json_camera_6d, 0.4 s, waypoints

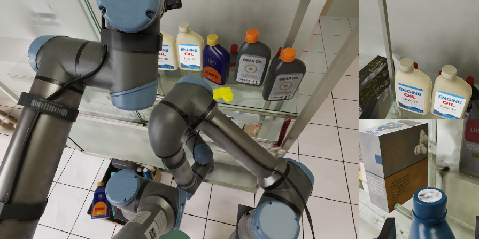R -26 -25 1082, -41 -56 72, 89 -42 17, 67. L -69 -280 534, -2 -44 90, 99 -13 -4, 77. Camera 1102, -10 -55 -83
{"right": {"position": [-0.026, -0.025, 1.082], "rotation": [-0.211, -0.713, -0.668, 0.889, -0.424, 0.172], "gripper": 0.067}, "left": {"position": [-0.069, -0.280, 0.534], "rotation": [-0.136, -0.888, -0.438, 0.990, -0.133, -0.038], "gripper": 0.077}}

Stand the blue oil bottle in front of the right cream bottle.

{"right": {"position": [-0.052, -0.057, 1.124], "rotation": [-0.232, -0.720, -0.654, 0.876, -0.447, 0.181], "gripper": 0.068}, "left": {"position": [-0.069, -0.280, 0.533], "rotation": [-0.136, -0.889, -0.438, 0.990, -0.133, -0.037], "gripper": 0.076}}
